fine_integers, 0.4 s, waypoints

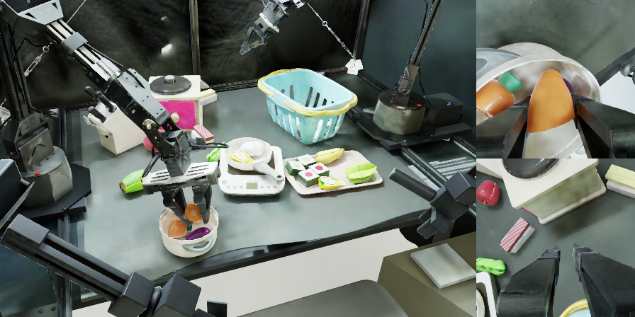R 230 -90 209, 16 72 -68, 78 -51 -36, 9. L -235 168 51, -22 -25 -94, -47 -82 33, 26. Camera -880 302 635, 79 -27 -56, -32 -95 0
22995,-8955,20852,-21966,-9872,-6235,878,-23503,16836,5090,27268,-7384,-2093,2557

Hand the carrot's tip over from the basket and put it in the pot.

22990,-8953,20851,-21962,-9883,-6234,818,-23123,16581,3434,27301,-7114,-2112,3756
